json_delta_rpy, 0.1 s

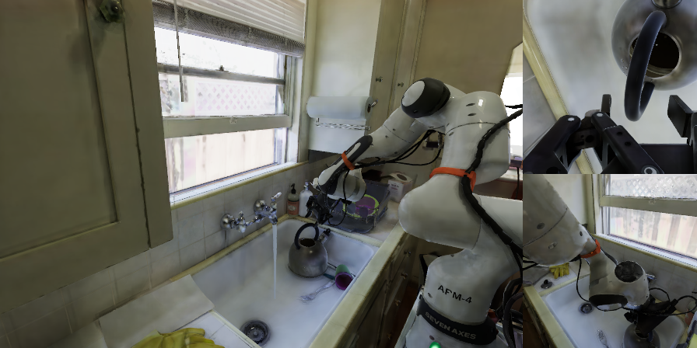R 544 -322 88, 44 7 -89, -88 25 -42, 58. Camera 0 616 614, 65 -71 -28, -73 -68 1

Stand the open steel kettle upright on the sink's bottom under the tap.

{"arm": {"position": {"x": 3.3, "y": 0.5, "z": -6.6}}}
